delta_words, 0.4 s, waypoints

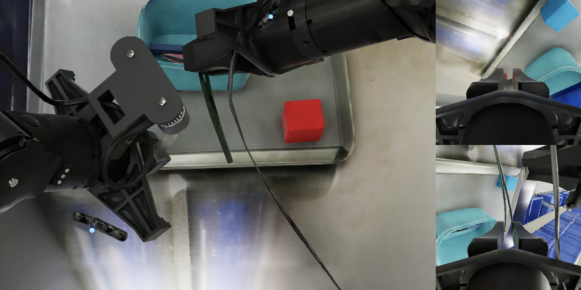R 2 566 331, -75 65 10, -65 -71 -26, 13. L -50 596 246, 42 84 35, -54 -8 84, 11. Camera 713, 2 92 39, 100 -3 0

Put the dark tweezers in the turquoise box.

R left 10 down 5 away 19 tipaway 13 ccw 15 tipright 6 close 13 L left 10 near 8 tipnear 8 ccw 18 tipleft 2 close 7
